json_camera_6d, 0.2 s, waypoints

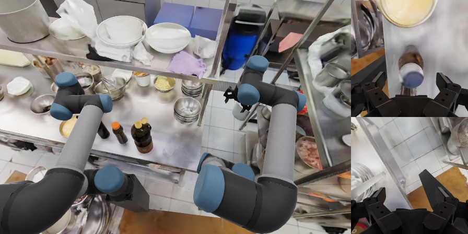R 309 -56 910, -3 52 85, 77 56 -32, 85. L -457 0 953, -2 54 84, 23 -82 53, 85. Camera 1047, 2 -53 -85
{"right": {"position": [0.309, -0.056, 0.910], "rotation": [0.643, -0.645, 0.414, 0.766, 0.561, -0.316], "gripper": 0.085}, "left": {"position": [-0.457, 0.000, 0.953], "rotation": [-0.973, -0.204, 0.104, 0.228, -0.820, 0.525], "gripper": 0.085}}

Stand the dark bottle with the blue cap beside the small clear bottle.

{"right": {"position": [0.309, -0.056, 0.910], "rotation": [0.643, -0.645, 0.414, 0.766, 0.561, -0.315], "gripper": 0.085}, "left": {"position": [-0.456, -0.032, 0.905], "rotation": [-0.973, -0.205, 0.103, 0.228, -0.821, 0.523], "gripper": 0.085}}
